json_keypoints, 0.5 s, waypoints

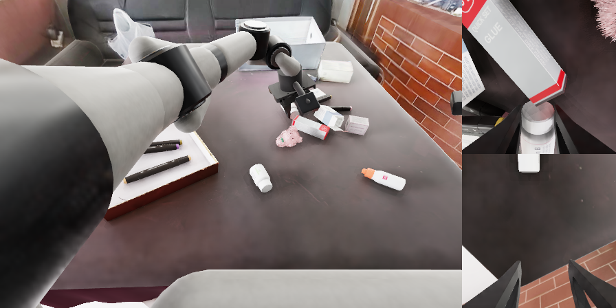R 324 -376 112, 3 4 -100, 87 -50 0, 44. L 595 -115 23, 7 -27 -96, -23 93 -28, 29. Base. Camera 65 59 399, 70 0 -72, 0 -100 0
{"right": {"points": [320.5, -380.7, 231.7, 296.2, -359.9, 111.7, 351.3, -391.6, 111.9]}, "left": {"points": [587.1, -82.4, 138.7, 589.5, -92.3, 16.6, 600.6, -138.0, 30.4]}, "base": [0.0, 0.0, 0.000]}

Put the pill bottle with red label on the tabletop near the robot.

{"right": {"points": [320.5, -380.3, 231.6, 296.2, -359.5, 111.6, 351.6, -391.3, 111.9]}, "left": {"points": [582.7, -74.2, 160.4, 588.2, -97.8, 42.4, 592.7, -116.5, 48.0]}}
